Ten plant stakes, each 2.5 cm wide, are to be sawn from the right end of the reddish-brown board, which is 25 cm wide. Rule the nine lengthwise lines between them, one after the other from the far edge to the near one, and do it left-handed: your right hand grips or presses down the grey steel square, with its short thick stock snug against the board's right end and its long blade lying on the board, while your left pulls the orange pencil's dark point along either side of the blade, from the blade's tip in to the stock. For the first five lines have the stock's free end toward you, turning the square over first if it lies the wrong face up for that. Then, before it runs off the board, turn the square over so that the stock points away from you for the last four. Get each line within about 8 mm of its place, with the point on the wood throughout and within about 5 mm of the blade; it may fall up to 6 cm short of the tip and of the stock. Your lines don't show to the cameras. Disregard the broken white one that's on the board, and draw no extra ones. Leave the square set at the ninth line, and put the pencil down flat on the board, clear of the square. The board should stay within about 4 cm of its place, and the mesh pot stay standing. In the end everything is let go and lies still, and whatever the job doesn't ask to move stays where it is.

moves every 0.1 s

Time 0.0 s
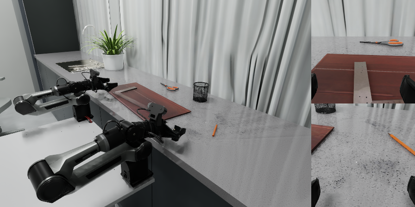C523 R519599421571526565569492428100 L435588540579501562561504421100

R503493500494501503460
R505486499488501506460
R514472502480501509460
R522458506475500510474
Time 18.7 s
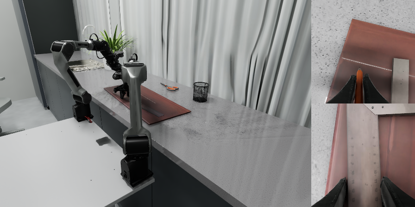C523 R452607522466587536575502566037 L444585572541580544571501430007

R500493504503500501463
R500494504503500500463
R500480506505500501463
R500465509507500501490
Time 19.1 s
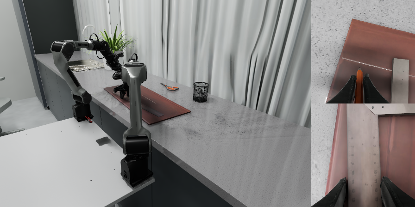C523 R452606523466587536575502566037 L444585572541580544571501430007

R504469503504500501490
R509475497501500500490
R509482496
R507482499
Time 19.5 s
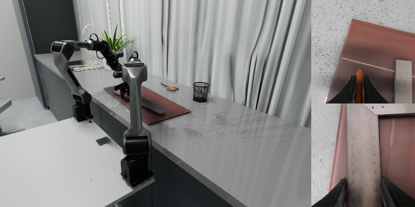C523 R453605521466588533574504567037 L444585572541580544571501430007

R505480504505501500490
R503480505506501501490
R503479505506501501490
R503482505505501501490
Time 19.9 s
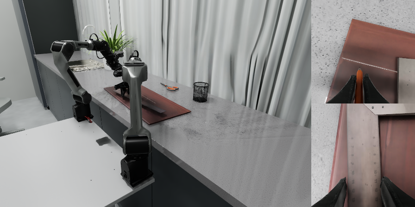C523 R454602521466587534575503566037 L444585572541580544571501430007

R501488504504501500490
R500494503
R499498502
hold
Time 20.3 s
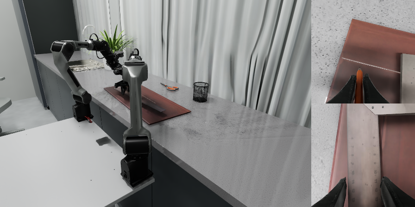C523 R455599522466587537575502566037 L444585572541580544571501430007

hold
R509503496500507500490
R519506490499513501490
R534508483498523501490
R546509479498530500490
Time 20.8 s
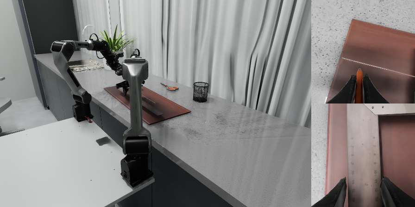C523 R460600518472587541585502553037 L444585572541580544571501430007

R554508477498534500490
R556508476499534500490
R556509476499534500490
R556510476499534499490
